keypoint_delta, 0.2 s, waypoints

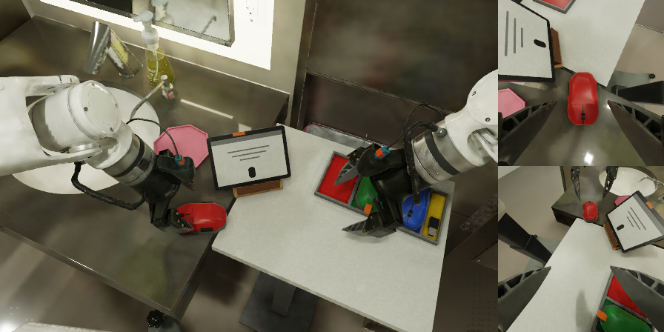R 165 565 306, -58 81 -2, -4 0 100, 85. L -120 642 341, 40 92 2, 4 1 -100, 85. Camera 705, 0 83 57, 100 0 0

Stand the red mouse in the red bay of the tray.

R507498499500500496500499505 L500500500500500496499500505
